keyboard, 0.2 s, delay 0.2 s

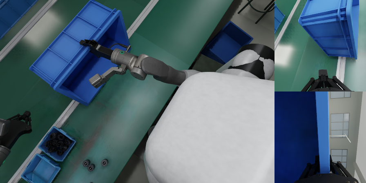R -210 579 319, -89 13 43, -11 -99 8, 16. L -409 606 52, 11 56 82, 92 25 -29, 0. Camera 889, 0 98 22, 100 0 0

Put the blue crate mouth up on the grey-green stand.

R> r1 w1 x16
